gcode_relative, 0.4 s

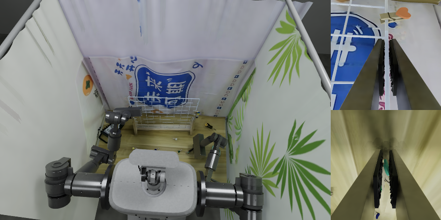R 408 -228 23, -2 38 -93, -100 -8 -2, 6. L 568 221 354, 69 8 -72, -13 99 -1, 4. Camera -159 -36 1514, 53 1 -85, 7 -100 2

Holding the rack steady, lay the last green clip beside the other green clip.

T1 G91 G1 X-2.0 Y-0.2 Z-6.8 A0.2 B0.5 C0.7 S26.0
T2 G91 G1 X0.0 Y0.0 Z0.0 A0.0 B0.0 C0.0 S0.0
